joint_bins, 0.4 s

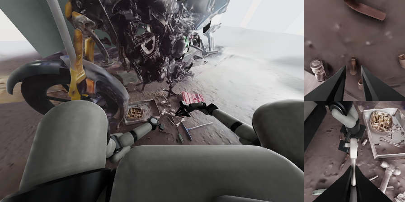R joints -10 46 -21 -90 8 -13 -77, 462 -137 193, -11 81 -57, 99 14 1, 7. L joints -7 16 -50 -82 -77 34 -74, 436 77 17, 5 20 -98, -97 25 0, 28. Torso joints 16. Base. Camera 67 59 750, 70 0 -71, 0 -100 0

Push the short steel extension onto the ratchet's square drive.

128 128 128 128 128 128 128 0 128 127 128 128 127 128 128 72 128 128 128 128
